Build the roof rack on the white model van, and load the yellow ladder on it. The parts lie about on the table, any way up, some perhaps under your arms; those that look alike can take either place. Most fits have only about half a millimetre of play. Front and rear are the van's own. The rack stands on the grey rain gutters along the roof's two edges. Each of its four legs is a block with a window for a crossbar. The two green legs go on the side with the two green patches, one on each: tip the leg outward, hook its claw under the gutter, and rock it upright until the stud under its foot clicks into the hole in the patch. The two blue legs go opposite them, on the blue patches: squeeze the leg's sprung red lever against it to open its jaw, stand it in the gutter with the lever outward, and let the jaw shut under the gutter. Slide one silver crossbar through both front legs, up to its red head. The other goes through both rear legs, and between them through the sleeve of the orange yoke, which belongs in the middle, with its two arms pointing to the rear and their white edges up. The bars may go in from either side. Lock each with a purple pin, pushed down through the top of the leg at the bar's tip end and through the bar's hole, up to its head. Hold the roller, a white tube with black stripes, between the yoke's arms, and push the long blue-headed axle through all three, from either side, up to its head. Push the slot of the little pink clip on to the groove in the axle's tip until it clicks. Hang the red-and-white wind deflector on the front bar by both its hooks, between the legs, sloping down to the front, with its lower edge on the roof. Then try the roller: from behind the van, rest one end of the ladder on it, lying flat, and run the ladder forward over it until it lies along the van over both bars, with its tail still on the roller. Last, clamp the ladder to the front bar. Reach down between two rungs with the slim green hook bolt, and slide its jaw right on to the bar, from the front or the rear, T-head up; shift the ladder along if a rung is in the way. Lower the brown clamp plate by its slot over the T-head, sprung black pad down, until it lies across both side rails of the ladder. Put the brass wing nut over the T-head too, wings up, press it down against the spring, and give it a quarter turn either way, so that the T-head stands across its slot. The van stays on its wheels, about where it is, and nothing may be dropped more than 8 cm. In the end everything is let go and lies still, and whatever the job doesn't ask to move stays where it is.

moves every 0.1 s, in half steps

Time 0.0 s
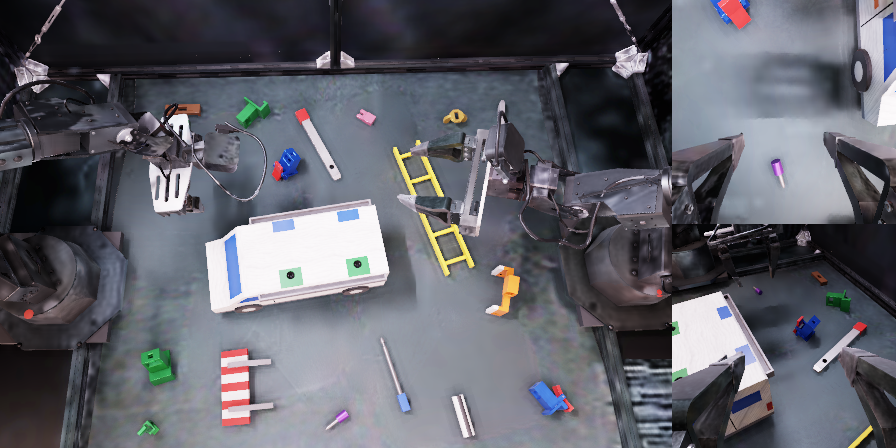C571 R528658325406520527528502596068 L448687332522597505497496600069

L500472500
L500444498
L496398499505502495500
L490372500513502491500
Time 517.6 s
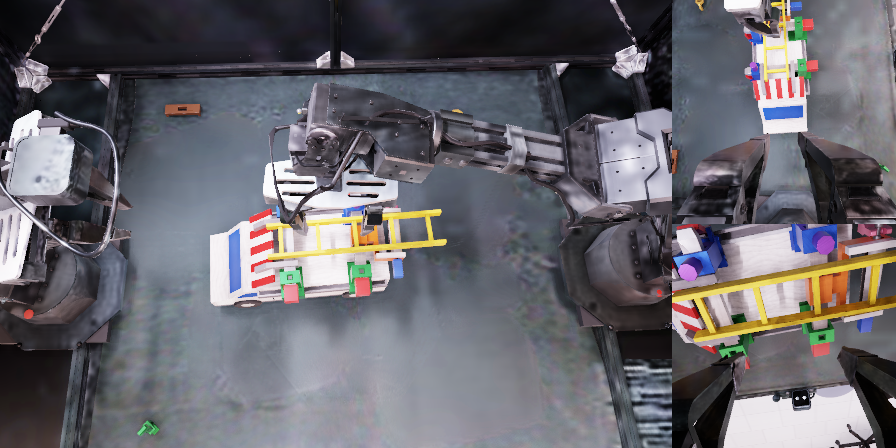C571 R502652301505599490600495493067 L447623293555583508495493600024

R462498480481520510500 L487550462495484519500
R462496480481520512500 L487550460495484519500
R458498479479524511500 L488554458491478520500
R463498483481520512500 L487550460493482519500
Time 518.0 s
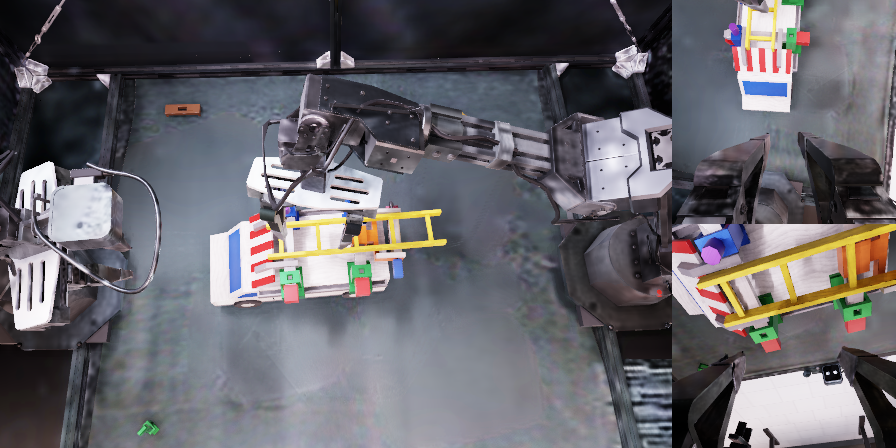C571 R495652298496598478598499480067 L445632284543590509483498599024

R464496481481520512500 L487552460493482521500
R460496480479524511500 L487554453490480522500
R465500481482520508500 L487548460491482518500
R464500481481520510500 L486550455491482518500
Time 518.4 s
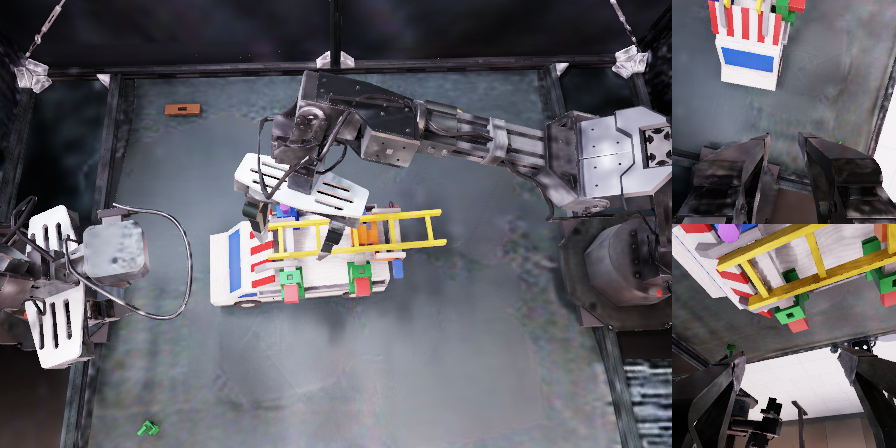C571 R488651295486594469595503467067 L443641276530595508471502596024

R460498480479524511500 L485556453488480522500
R466502479479522509500 L486548457491484518500
R466502479480522507500 L486550455489482518500
R462498480479524509500 L485554451489480520500
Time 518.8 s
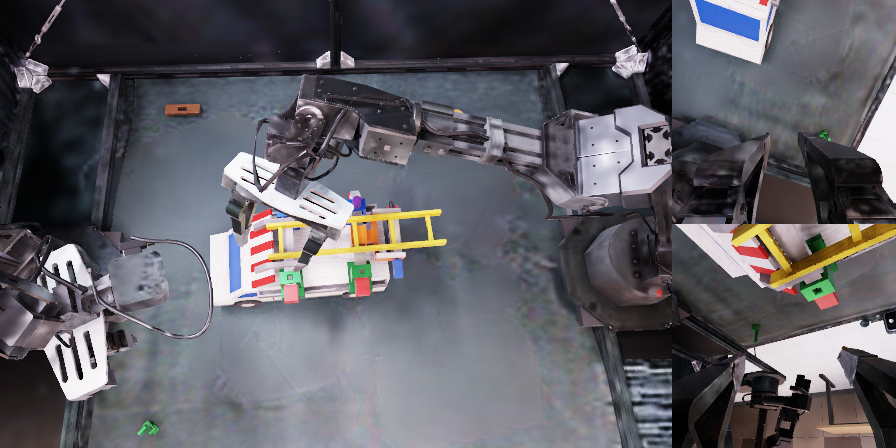C571 R481651292475589462589505454067 L440650268518598504459504591024

R468500480482520508500 L488548458489482518500
R466504479479520509500 L486550455489482520500
R464502479477522509500 L485554451488480522500
R470500480480522507500 L486548457489484518500
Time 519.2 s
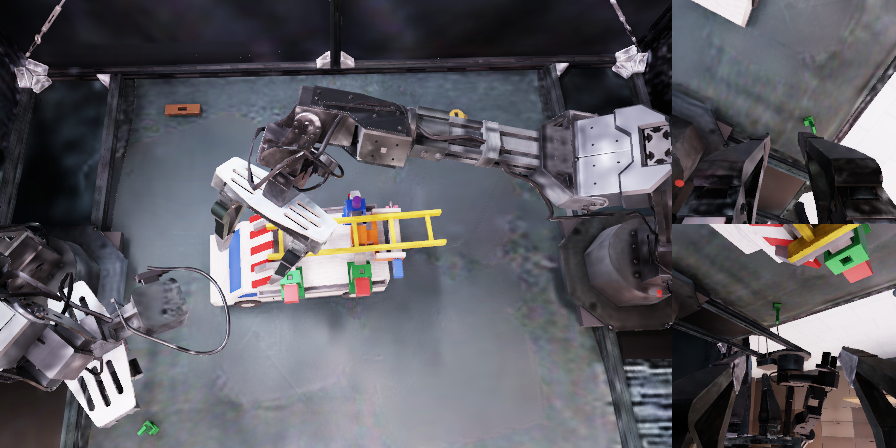C571 R474651289465583456582505443067 L438659259505600498447505585024

R482498487486514505500 L484548455489484518500
R496496491493506502500 L485552451489480520500
R502492492 L486546457489482518500
R504492493 L484548455489482518500
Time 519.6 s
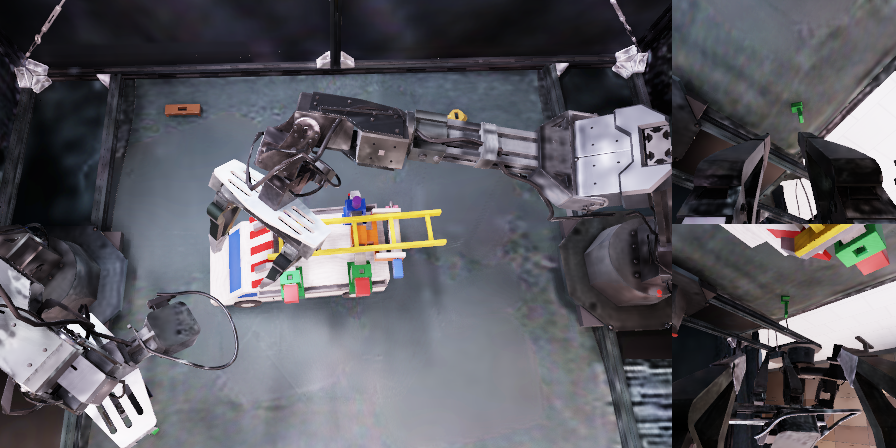C571 R472652288462581455580504440067 L436667250494599491437504577024

R506490493 L483550453489480520500
R506490493 L484546457489482518500
R503488495 L487544468493486513500
R503490495 L489540479494492509500
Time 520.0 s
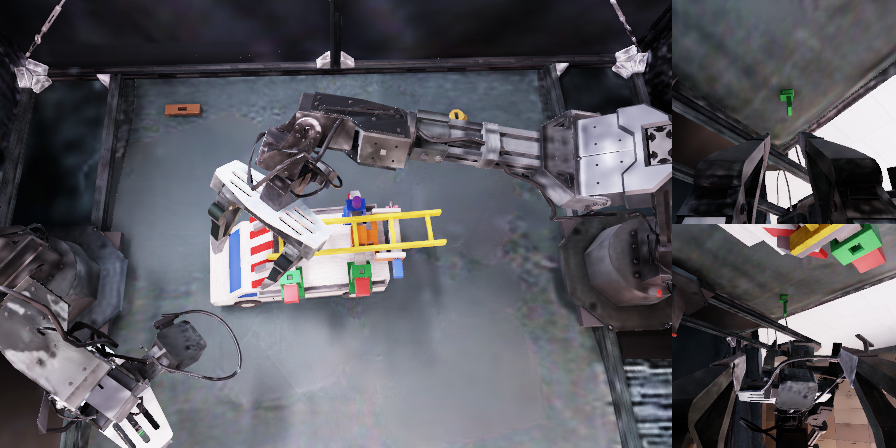C571 R473652288462580454579503439067 L434676243486598484429502570024

R503494497 L489536485496494507500
R501498496 L492530490497496505500
L493524494
L491518496500498502500
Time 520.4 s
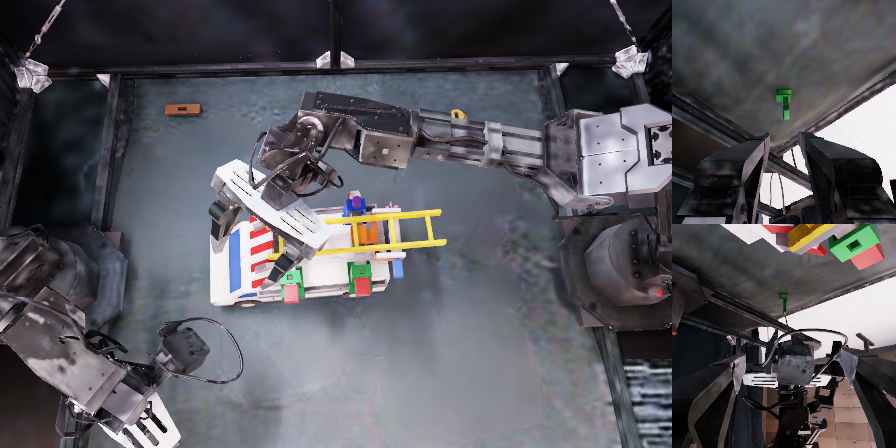C571 R473651288461580454579503439067 L434681241484597481426501568024

L491514496
L492512498500500502500
L494510499
L492510498500498502500
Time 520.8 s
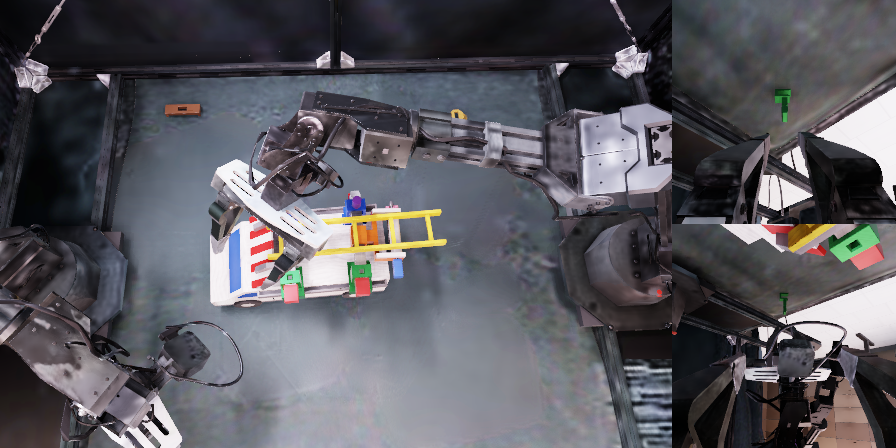C571 R473651288461580454579503439067 L433683240483597481426500567024

L494510499
L492508500500500502500
L493504502
L495500503
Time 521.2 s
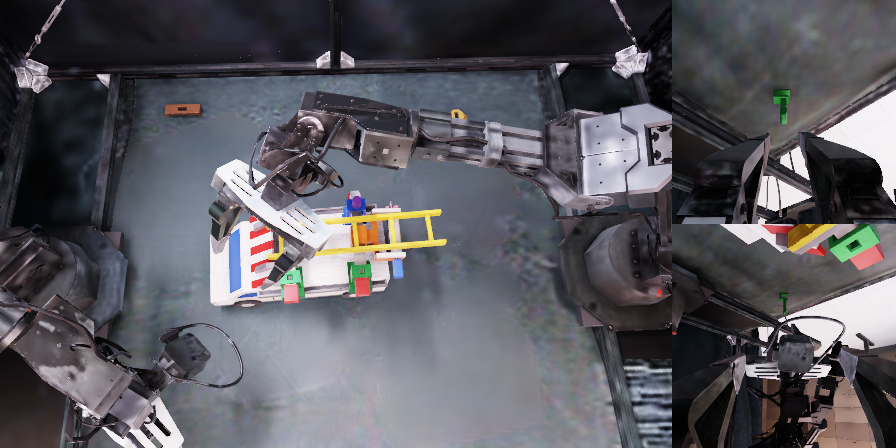C571 R473651288461580454579503439067 L433685239483597480425500566024

L495500505
L495498503
L495498505
L495498503
L498496501
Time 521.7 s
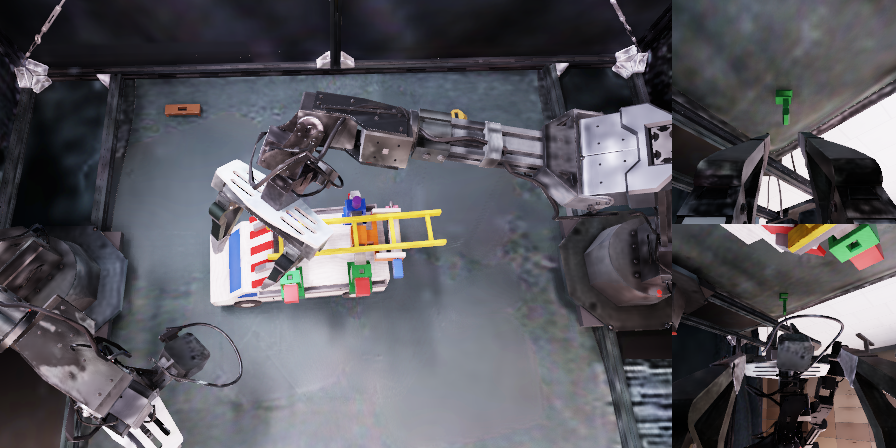C571 R473651288461580454579503439067 L433685239482596481425499566024

L500496502
hold
hold
hold
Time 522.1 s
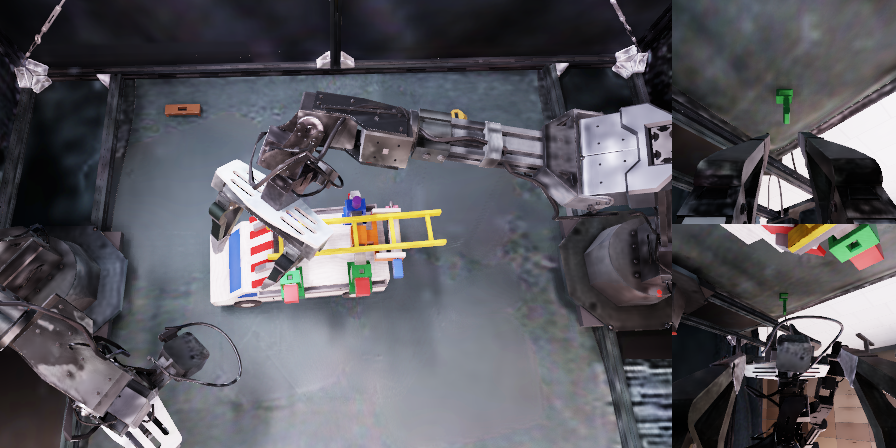C571 R473651288461580454579503439067 L432685240482596480425500567024

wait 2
L497518497
L497532497
L495538495500498500500
L495534495
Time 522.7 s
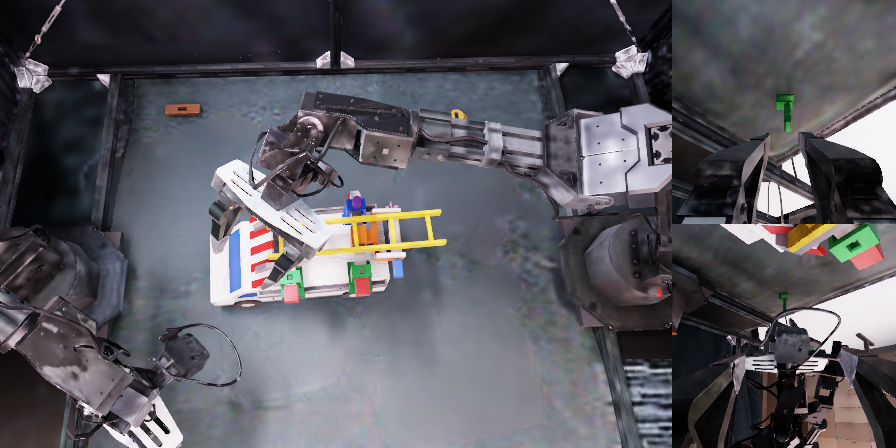C571 R473651288461580454579503439067 L432689239483597480425501566024

L495530495
L495526495
L496524493
L495522495
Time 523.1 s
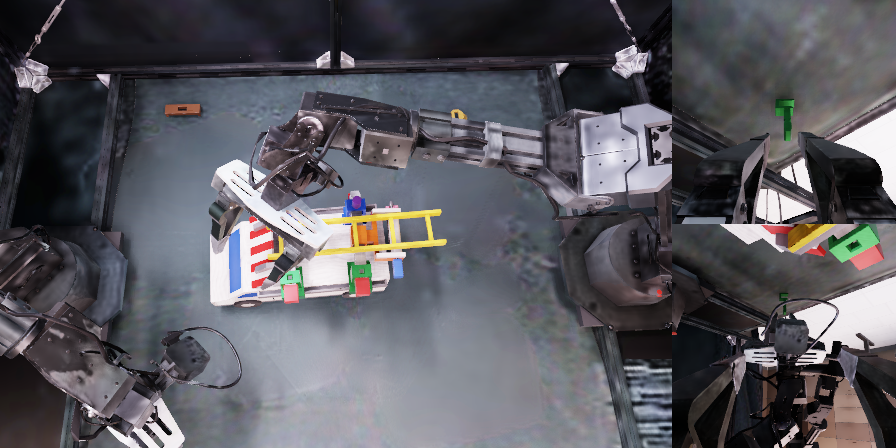C571 R473651288461580454579503439067 L432692239483597480425501566024

L495518495
L495518497
L497518497
L497518497
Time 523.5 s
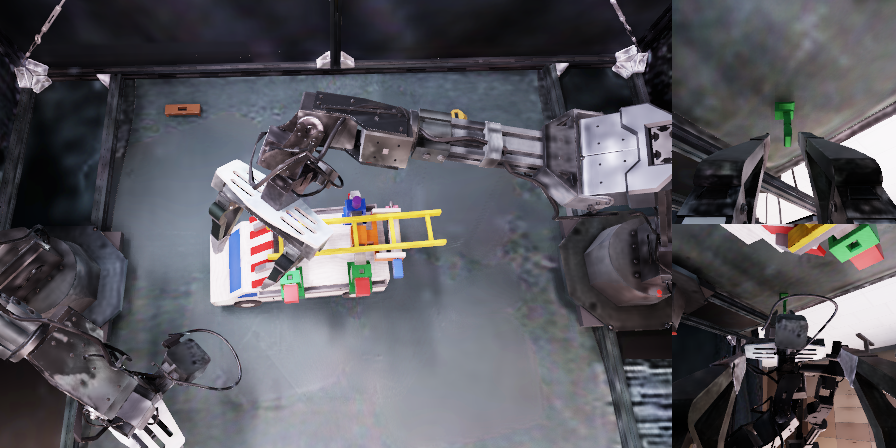C571 R473651288461580454579503439067 L431694238484597480425501566024

L497514497
L496510499
L498506500
L498506500
L498506500
L499506498
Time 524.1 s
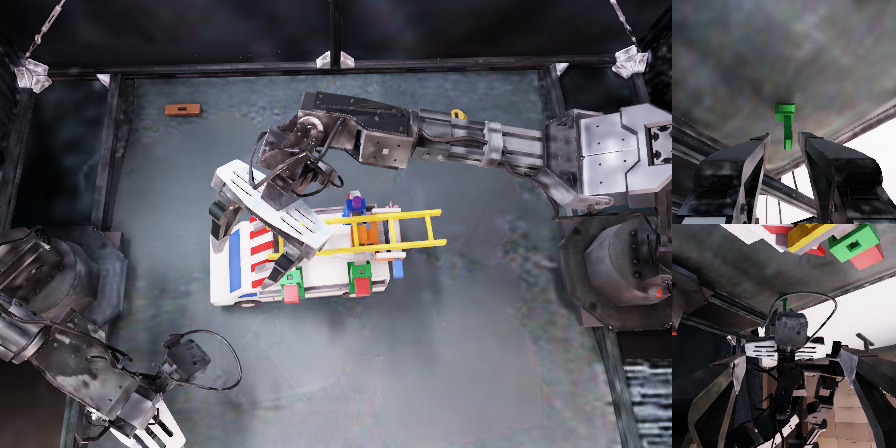C571 R473651288461580454579503439067 L431695238483597480425500566024

L498504500
hold
hold
L500500500500500500476
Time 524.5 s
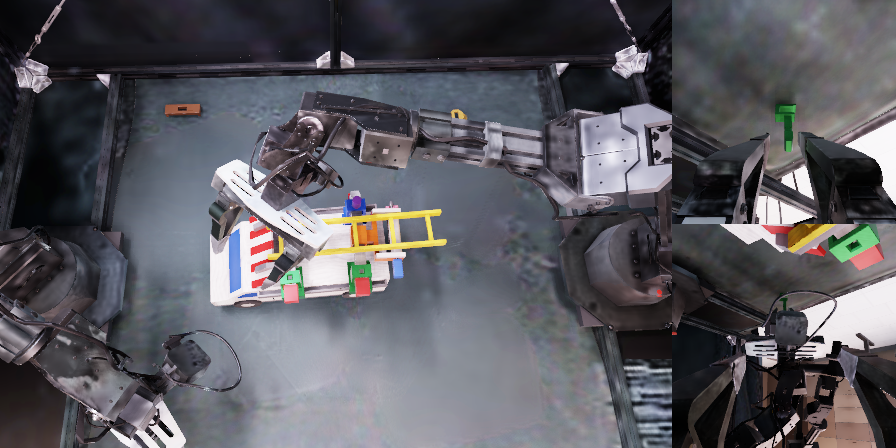C571 R473651288461580454579503439067 L431695238483597481425500566017

L500502500500500500476
L500500500500500500489
L500500500500500500495
L500502502500500500495
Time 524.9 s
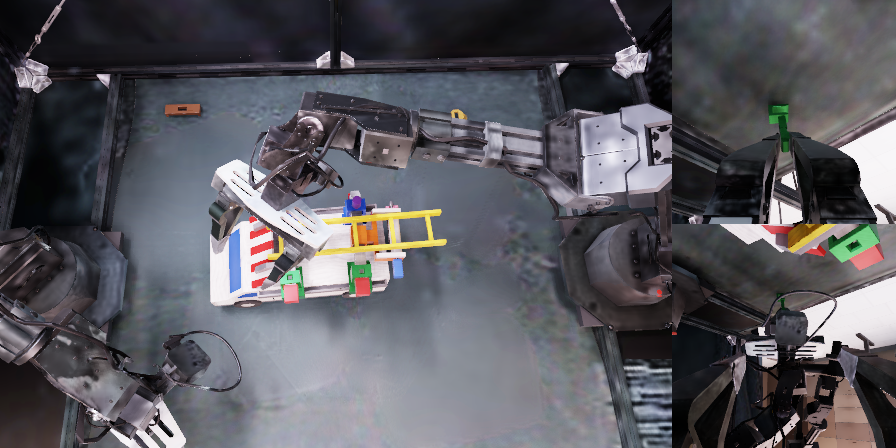C571 R473651288461580454579503439067 L431695238483597480425500566006

L500500500500500500495
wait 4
R506476510 L500472500
R512448519498500501500 L502442500500502500495
R528442538495504505500 L515428508500512500495
R539448559492508508500 L527428515499520498495
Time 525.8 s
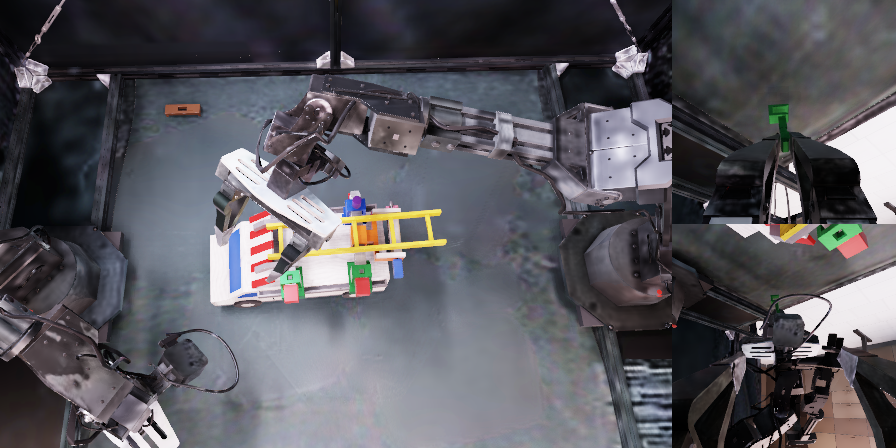C571 R475646289462579453579502439067 L430690239480596482427498569006

R549460570490510508500 L534432521497524495495
R533480551493508504500 L529450515497514495495
R538490544493508504500 L529458515497516495495
R549494543493508504500 L533460518497522495495
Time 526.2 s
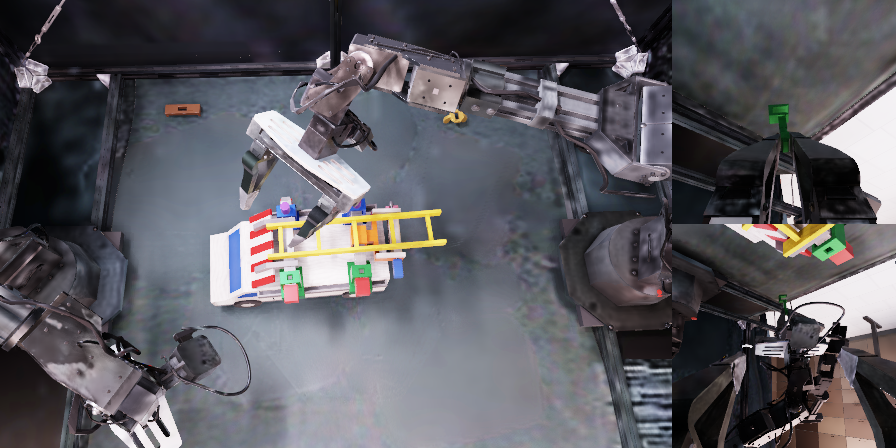C571 R483641299456575451576502435067 L433682243477596485439498579006

R559488554492512506500 L537456524499526496495
R541494543495510505500 L531466516499516496495
R544500540493510504500 L529470517499516496495
R555506536493510504500 L532468520499522498495
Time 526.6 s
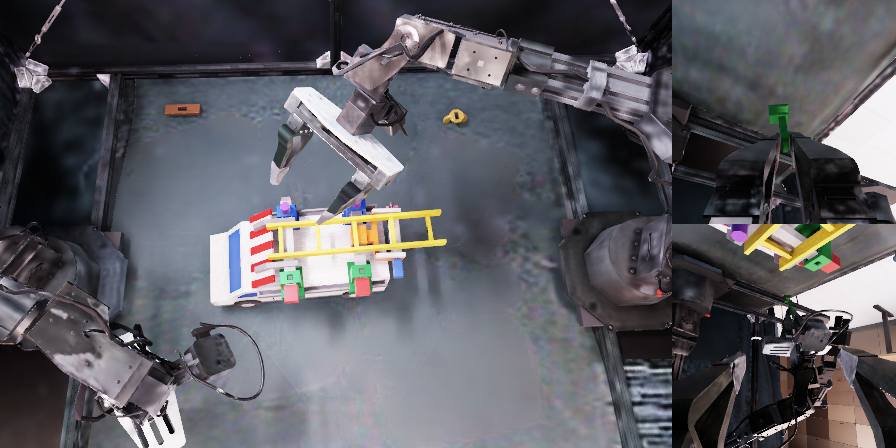C571 R491639306451572451572502431067 L437678246476596487448499586006

R567504545492514506500 L536464528499526498495
R546506538495512505500 L530472520499516498495
R548510532493512504500 L529474517499516496495
R559520529493514504500 L532470520499522496495
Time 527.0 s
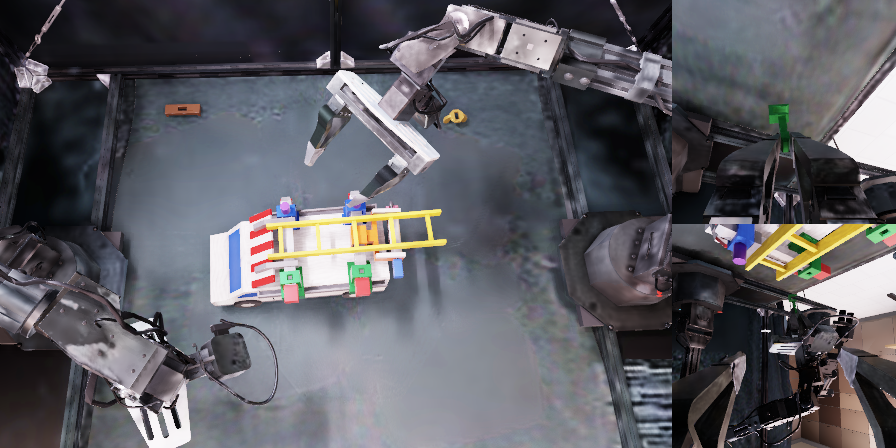C571 R501638311444568452567503426067 L440674250474596490461499592006

R571518536492516506500 L536466528501526496495
R550518531495514503500 L528472519500516498495
R550524525495514503500 L528474519500516498495
R559532519495516503500 L532472522499522498495
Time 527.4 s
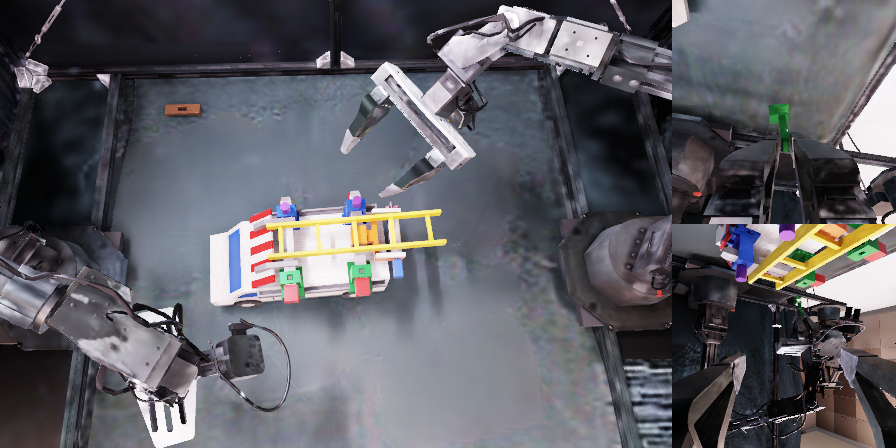C571 R513639316437564456560505420067 L444671254473596494476499597005

R572534526493520504500 L536466529499526496495
R550528523493514502500 L530472522499516496495
R522522512494508499500 L535470527501522496495
R503520505 L543462535501534496495
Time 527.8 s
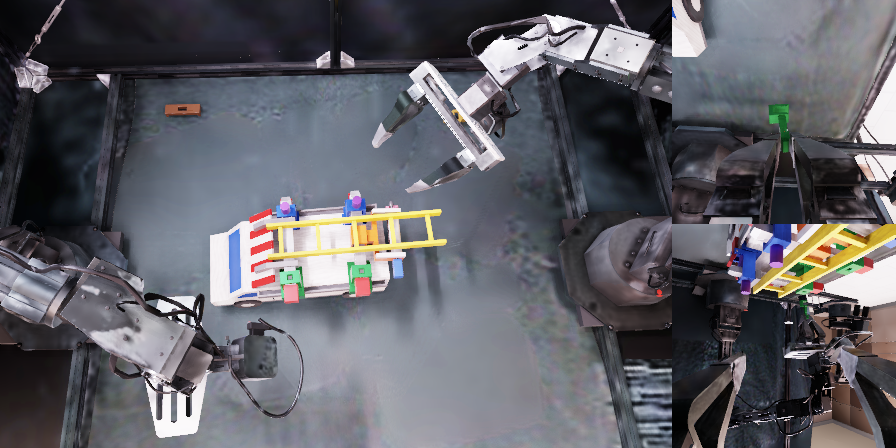C571 R521641319432561460553505416067 L449667259472596498493500600005

R497516503 L549458543501540496495
R498516501 L550456547499540496495
R498516501 L550458547499540496495
R497516503 L552458548501540496495
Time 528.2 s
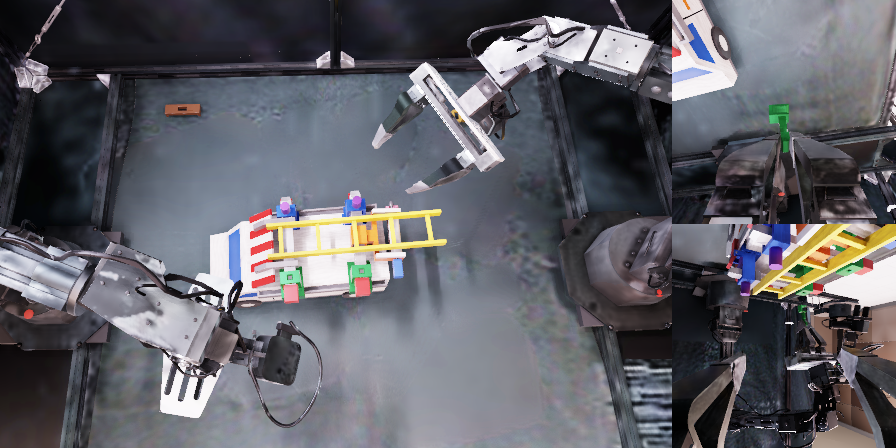C571 R521642319432561460553504415067 L456662267472596505521501598005

R498512501 L550458547501540496495
R500506502 L550458547501542494495
L550460549499540494495
L550462547501540496495
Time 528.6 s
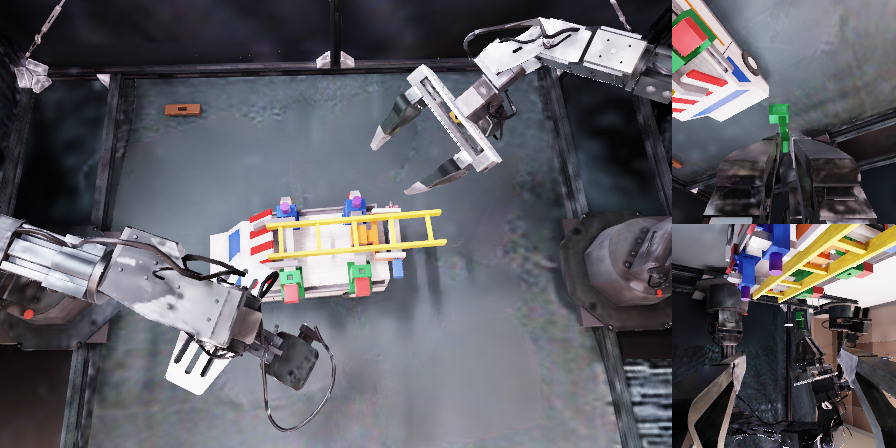C571 R521643319432562460553503415067 L463657273474596511544502590005

L550462549501540496495
L550464549501540494495
L548464549499540494495
L548464549499540494495
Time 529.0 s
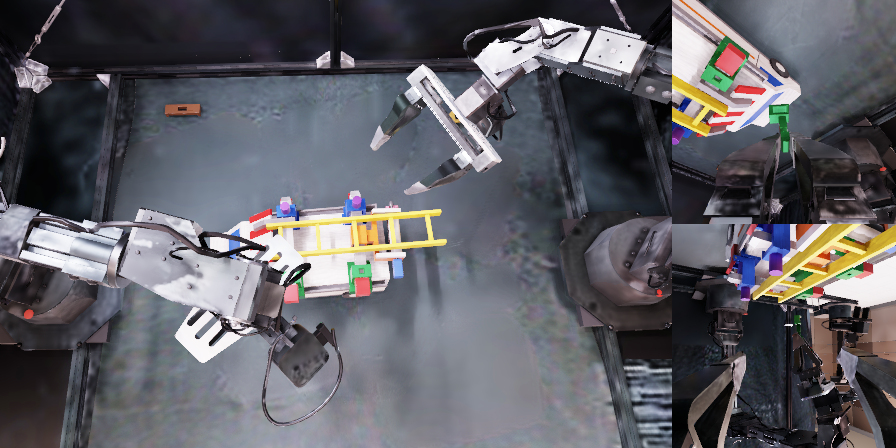C571 R521643319432562460553503415067 L472653282479596517570502571005

L550466549501540494495
L548466549501540494495
L548468549501540494495
L547468551501540494495
